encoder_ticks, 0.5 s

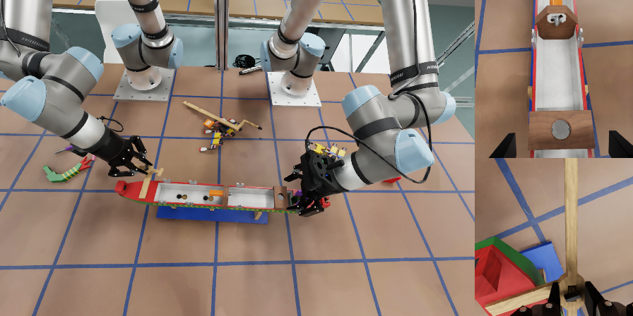R joints 79 -80 114 -122 -65 -261, 529 -227 136, 3 44 -90, -94 32 12, 26. L joints -81 -113 -95 -68 61 104, 621 204 153, -3 -50 -86, -100 6 0, 85. Camera 816 17 706, -50 7 -86, 2 100 6
2943,1142,3348,655,1313,-926,26,1125,758,967,1274,2737,3234,85

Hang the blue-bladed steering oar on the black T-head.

2948,1154,3324,693,1306,-1130,0,1125,758,967,1274,2737,3234,85
